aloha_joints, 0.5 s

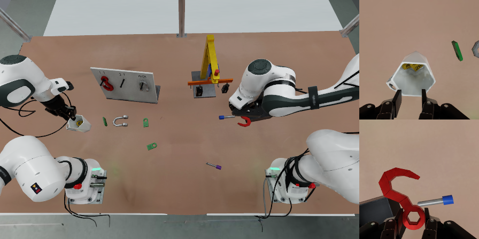R joints -68 36 106 -150 -47 120 -98, 293 -294 133, -5 -12 -99, 11 99 -12, 37. L joints -47 -55 61 -162 48 103 -25, 258 590 153, -22 1 -98, -5 -100 0, 35. Camera -53 19 935, 36 1 -93, -1 -100 -1
[-0.822, -0.964, 1.064, -2.830, 0.830, 1.803, -0.437, 0.40, -1.181, 0.633, 1.846, -2.620, -0.822, 2.099, -1.706, 0.42]

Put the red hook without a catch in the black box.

[-0.822, -0.964, 1.064, -2.830, 0.830, 1.803, -0.437, 0.40, -1.396, 0.787, 1.863, -2.677, -1.017, 2.098, -1.998, 0.00]
